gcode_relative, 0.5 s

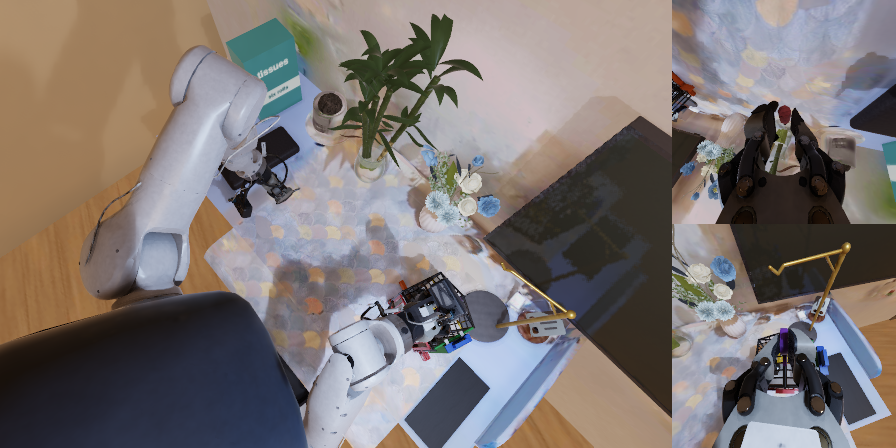R 494 -24 314, 94 3 -34, 3 -100 0, 11. L 271 462 122, 33 -20 -92, -17 95 -26, 16. Camera 230 -11 1020, 15 33 -93, 91 -41 0

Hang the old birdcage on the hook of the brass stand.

T1 G91 G1 X0.0 Y0.0 Z0.0 A0.0 B0.0 C0.0 S0.0
T2 G91 G1 X11.2 Y-62.8 Z1.3 A-6.0 B-1.5 C-0.1 S0.0
